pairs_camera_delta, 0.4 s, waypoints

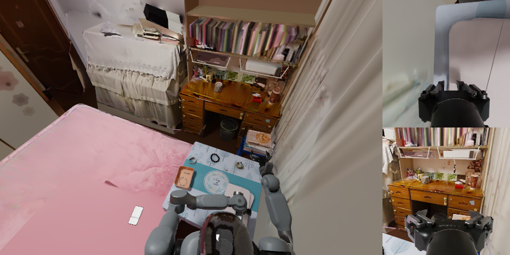R 510 170 1232, 12 -57 82, 99 6 -10, 102. L 397 618 1159, 42 61 67, -86 4 51, 31. Camera 1332, -3 -66 -75

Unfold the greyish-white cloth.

R: position x=+0 y=+0 z=+0 rotation rx=+0.0 ry=+0.1 rz=+0.0 | L: position x=+0 y=+3 z=+5 rotation rx=+0.0 ry=+0.3 rz=+0.4 grip=-31
